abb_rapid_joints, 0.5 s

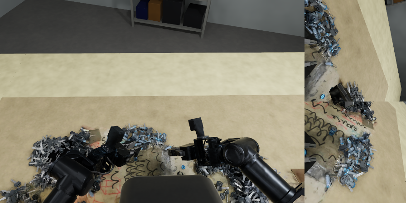R joints -29 -39 38 -98 -79 53 -7, 475 -78 98, 37 65 -66, 49 -75 -45, 17. L joints -9 32 -24 -117 30 48 -15, 480 76 130, 58 -64 -50, -72 -70 5, 29. Camera -10 26 967, 66 -2 -75, -2 -100 1
T_ROB_R: MoveAbsJ [-28.5,-38.7,37.6,-98.3,-78.5,53.4,-7.1], vmax, fine, tool0;
T_ROB_R: g_MoveTo 17.3;
T_ROB_L: MoveAbsJ [-9.2,32.4,-23.7,-116.5,29.9,47.7,-14.6], vmax, fine, tool0;
T_ROB_L: g_MoveTo 29.5;

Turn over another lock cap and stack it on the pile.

T_ROB_R: MoveAbsJ [-26.1,-35.5,28.4,-85.8,-102.0,56.7,2.7], vmax, fine, tool0;
T_ROB_R: g_MoveTo 11.4;
T_ROB_L: MoveAbsJ [2.4,33.6,-17.9,-110.0,31.2,3.5,-37.6], vmax, fine, tool0;
